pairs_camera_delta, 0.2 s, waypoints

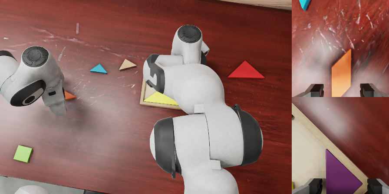R 125 -88 1306, 0 33 94, 79 -58 21, 59. L -302 -16 1253, 0 34 94, 30 90 -32, 46. Camera 1226, 0 -33 -94

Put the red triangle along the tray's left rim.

R: position x=+1 y=+0 z=-2 rotation rx=-0.4 ry=+0.1 rz=-0.6 grip=+3 | L: position x=+1 y=+4 z=+15 rotation rx=+0.0 ry=+0.2 rz=+0.5 grip=+5
